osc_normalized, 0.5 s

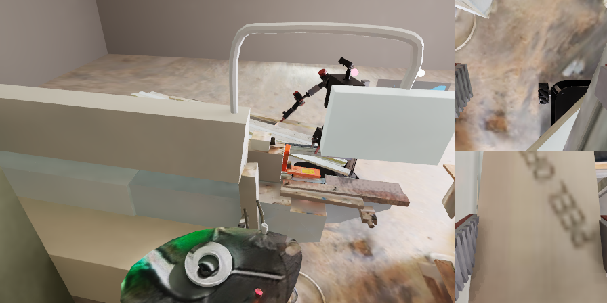R 410 -270 173, 36 -37 -85, -71 -70 0, 58. L 394 399 247, 28 -1 -96, -3 -100 0, 70. Camera 1347 2086 1412, -13 -83 -55, -99 16 0

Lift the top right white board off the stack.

[-0.080, 0.159, 0.022, 0.018, 0.026, -0.011, 0.50, 0.027, -0.028, 0.140, 0.012, 0.032, -0.068, -1.00]
